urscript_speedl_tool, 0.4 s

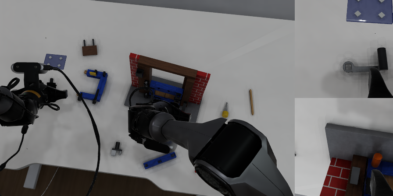R 64 824 321, 35 82 45, -92 23 31, 19. L -288 836 395, 0 77 64, 100 0 -1, 28. Camera 886, 0 92 40, 100 0 0

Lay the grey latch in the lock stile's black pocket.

speedl(in_tool([0.000, 0.000, 0.000, 0.00, 0.00, 0.00]), a=5) # right
rq_move(205) # right
speedl(in_tool([0.004, 0.001, 0.053, 0.00, 0.00, 0.00]), a=5) # left
rq_move(181) # left
